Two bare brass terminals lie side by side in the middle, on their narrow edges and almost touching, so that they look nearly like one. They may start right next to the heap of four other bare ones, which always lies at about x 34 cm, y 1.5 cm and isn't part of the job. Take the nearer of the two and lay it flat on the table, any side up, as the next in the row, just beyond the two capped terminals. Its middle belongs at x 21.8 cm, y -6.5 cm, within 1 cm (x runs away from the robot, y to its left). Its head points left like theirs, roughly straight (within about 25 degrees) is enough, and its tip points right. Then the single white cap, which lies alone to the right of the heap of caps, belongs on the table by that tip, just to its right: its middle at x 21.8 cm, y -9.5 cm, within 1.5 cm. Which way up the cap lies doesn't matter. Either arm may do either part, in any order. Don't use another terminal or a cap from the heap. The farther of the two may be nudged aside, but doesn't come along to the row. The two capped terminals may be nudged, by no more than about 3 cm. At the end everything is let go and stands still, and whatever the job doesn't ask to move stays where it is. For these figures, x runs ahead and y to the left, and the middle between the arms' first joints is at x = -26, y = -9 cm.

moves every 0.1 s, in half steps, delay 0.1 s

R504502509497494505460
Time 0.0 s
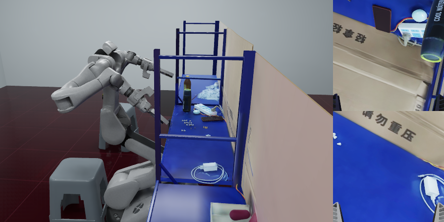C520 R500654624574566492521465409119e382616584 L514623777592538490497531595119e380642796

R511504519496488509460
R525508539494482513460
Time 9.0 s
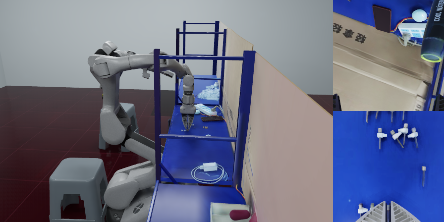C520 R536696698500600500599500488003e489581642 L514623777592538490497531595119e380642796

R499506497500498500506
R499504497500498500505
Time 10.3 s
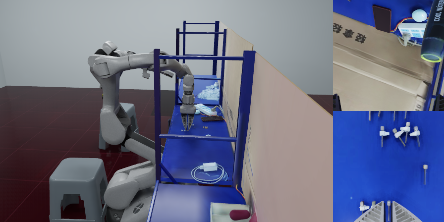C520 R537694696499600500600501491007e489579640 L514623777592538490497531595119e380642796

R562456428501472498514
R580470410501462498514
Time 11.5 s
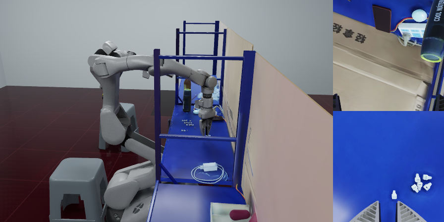C520 R561691665499600500585501553020e487583628 L514623777592538490497531595119e380642796

R504498500
R504498500
R504498500
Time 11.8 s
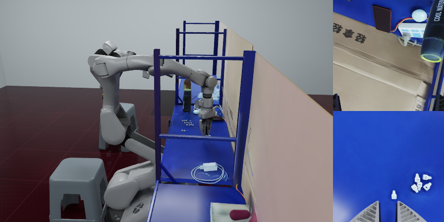C520 R561691664500600500585501552020e487583628 L514623777592538490497531595119e380642796

R504498502
hold
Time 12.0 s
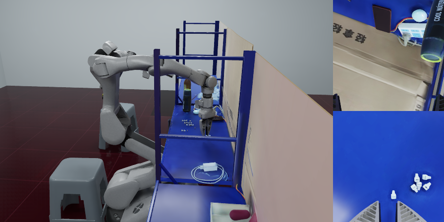C520 R561691665500600499585500552020e487583628 L514623777592538490497531595119e380642796

hold
hold
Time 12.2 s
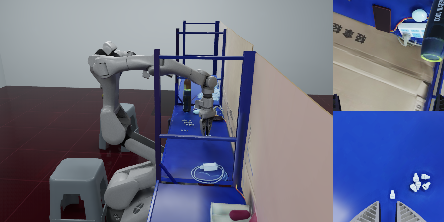C520 R562690665500600499585500552020e488583629 L514623777592538490497531595119e380642796

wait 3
R500502504
R500506509
R501510512
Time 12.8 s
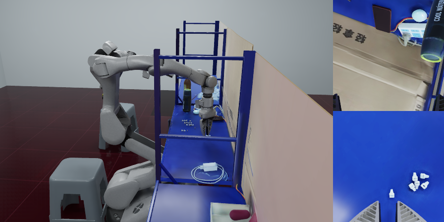C520 R562691665500600499585500552020e488583629 L514623777592538490497531595119e380642796

R500514513
R498516513
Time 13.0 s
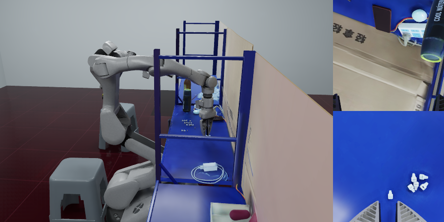C520 R562691665500600499585500552020e488584630 L514623777592538490497531595119e380642796

R496516512
R500516509
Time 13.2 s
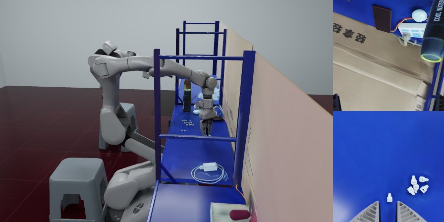C520 R562693666500600499585501552020e488585631 L514623777592538490497531595119e380642796

R501518507
R498516508e501500507
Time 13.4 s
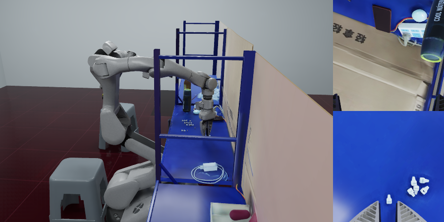C520 R562694666500600499586501552020e488586631 L514623777592538490497531595119e380642796

R496514507e501496507
R501504507
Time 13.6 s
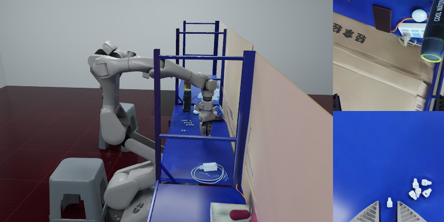C520 R562696666500600499586501552020e488587632 L514623777592538490497531595119e380642796

R501500507
R500502504
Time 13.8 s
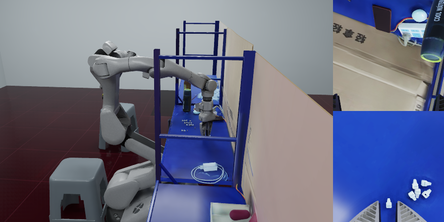C520 R562697667500600499585501552020e488586632 L514623777592538490497531595119e380642796

R498502504
R498502504
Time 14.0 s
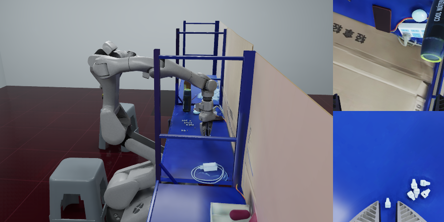C520 R563696667500600499585500552020e488586633 L514623777592538490497531595119e380642796

R496502504
R496502504
R496502503
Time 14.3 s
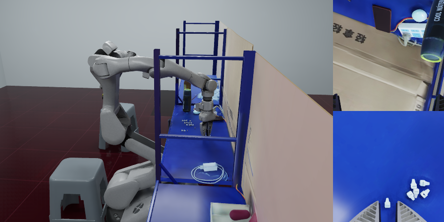C520 R562696667500600499585500552020e488586633 L514623777592538490497531595119e380642796

hold
hold
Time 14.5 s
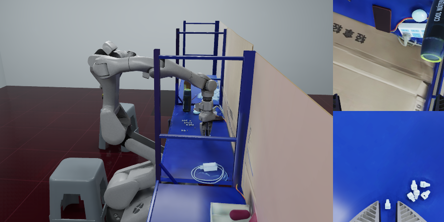C520 R562697667500600499585500552020e488586633 L514623777592538490497531595119e380642796

R500504500
R500506500
R500506500502500501487
R500502500500500500487
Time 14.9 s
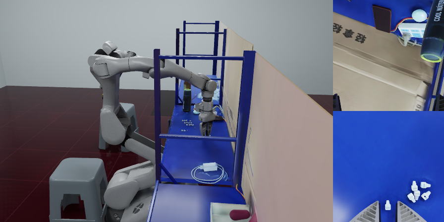C520 R562697667500600500585500552016e488587633 L514623777592538490497531595119e380642796

R497502501500500500494
R497500501
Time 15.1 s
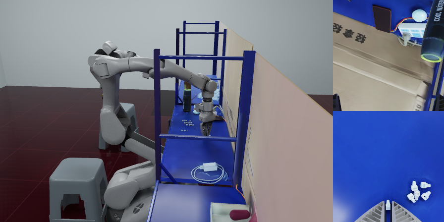C520 R562697667500600500585500553006e488587632 L514623777592538490497531595119e380642796

hold
hold
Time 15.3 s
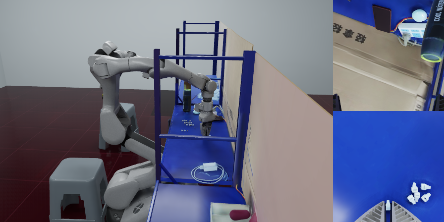C520 R562697668500600500585500553006e488587632 L514623777592538490497531595119e380642796

R501492498
R501482498
R502470496
